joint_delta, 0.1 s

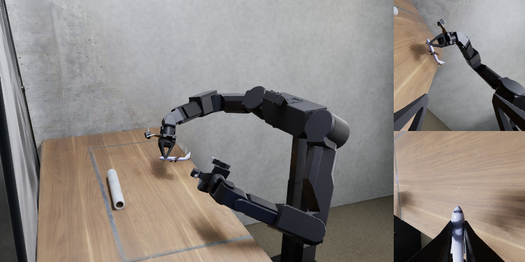R joints -37 74 42 -104 -116 -25 54, 523 -355 122, 35 50 -79, -10 -82 -56, 15. L joints 31 -20 -27 96 117 -4 -70, 506 12 211, -17 -98 9, -46 16 88, 84. Torso joints 60. Base. Camera 1169 1186 852, -44 -83 -34, -89 46 0

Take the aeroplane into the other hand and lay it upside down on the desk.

R524499466484475521483485 L499513493500491500509496 B500500500
